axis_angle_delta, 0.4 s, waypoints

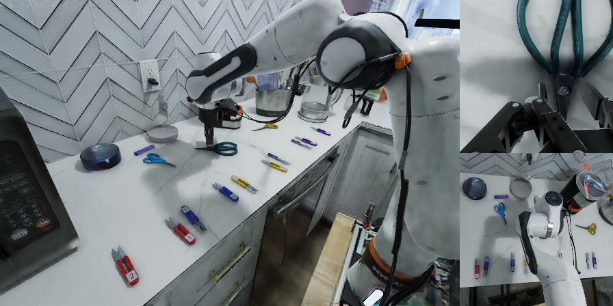R 654 -78 20, -3 -1 -100, -67 74 1, 44. Camera 152 512 478, 48 -70 -53, -81 -59 5

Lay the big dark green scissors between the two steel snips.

position: 0.0 0.1 -0.5; rotation: 0.26 -0.96 -0.06 1.6; gripper: 4.4
